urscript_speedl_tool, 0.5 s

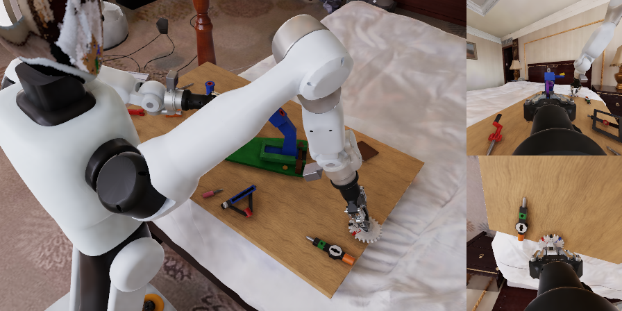R 367 867 619, 48 87 -15, 31 -1 95, 30. L 32 723 957, 98 1 -19, -19 0 -98, 8. Camera 1003, 0 70 72, 100 0 0

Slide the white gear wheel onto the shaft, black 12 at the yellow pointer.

speedl(in_tool([0.018, 0.074, -0.158, -0.43, 0.22, -0.36]), a=5) # right
rq_move(255) # right
speedl(in_tool([0.000, 0.000, 0.000, 0.00, 0.00, 0.00]), a=5) # left
rq_move(255) # left
